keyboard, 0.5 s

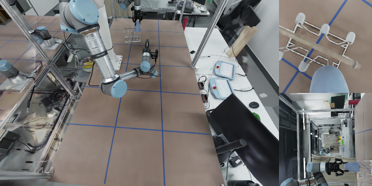R 74 632 1010, 8 -7 99, 0 100 7, 38. L -22 751 1614, 0 100 0, 87 0 49, 61. Camera 1000, 0 82 58, 100 0 0

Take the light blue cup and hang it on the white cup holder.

R> x1 L> f62 x41
